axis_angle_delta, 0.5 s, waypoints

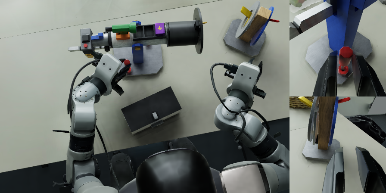R 266 -291 133, 70 -67 -22, -63 -74 23, 15. L 351 35 81, 54 -71 -45, -79 -61 1, 16. Camera 77 42 933, 20 -4 -98, -21 -98 0

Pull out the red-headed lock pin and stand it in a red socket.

right position: 0.0 0.0 0.0; rotation: -0.14 -0.72 -0.68 0.2; gripper: 1.4
left position: -0.1 0.0 -1.6; rotation: -0.46 0.31 -0.83 0.5; gripper: 1.3
